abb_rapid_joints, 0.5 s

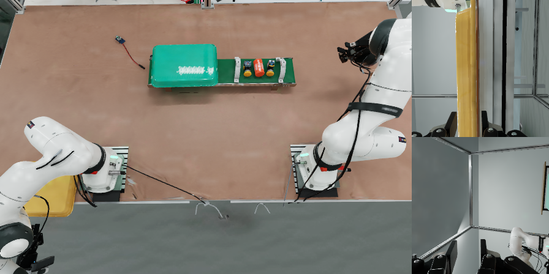R joints -8 43 -38 -113 74 32 -71, 427 -578 298, 2 93 38, 1 38 -93, 32. L joints 142 89 26 -48 -53 42 -103, -305 828 8, 100 -4 1, 1 0 -100, 32. Camera -178 14 1068, 27 0 -96, -1 -100 -1
T_ROB_R: MoveAbsJ [-7.5,43.4,-38.0,-112.9,74.0,32.5,-71.0], vmax, fine, tool0;
T_ROB_R: g_MoveTo 31.6;
T_ROB_L: MoveAbsJ [141.8,89.4,26.2,-48.3,-52.5,41.8,-102.8], vmax, fine, tool0;
T_ROB_L: g_MoveTo 31.6;

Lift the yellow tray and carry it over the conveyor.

T_ROB_R: g_MoveTo 32.0;
T_ROB_L: MoveAbsJ [136.8,84.9,27.4,-59.7,-51.5,45.5,-97.9], vmax, fine, tool0;
T_ROB_L: g_MoveTo 32.0;
